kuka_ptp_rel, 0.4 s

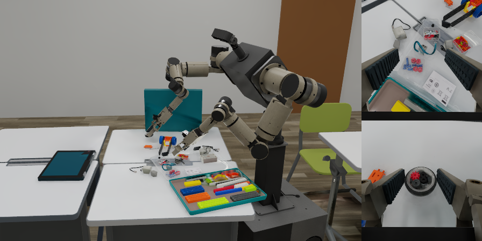R joints -138 -82 -28 89 -133 70 109, 516 -264 49, 67 -12 -73, -17 -99 0, 49. L joints -151 -100 115 -113 -22 98 22, 487 186 125, 35 -59 -73, -86 -51 0, 67. Camera 993 1618 833, -32 -88 -34, -94 34 0

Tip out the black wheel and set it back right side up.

R: PTP_REL {A1 0.44, A2 0.30, A3 0.10, A4 -0.52, A5 0.79, A6 -1.17, A7 -1.71}
R: GRIP(39.6)
L: GRIP(66.3)
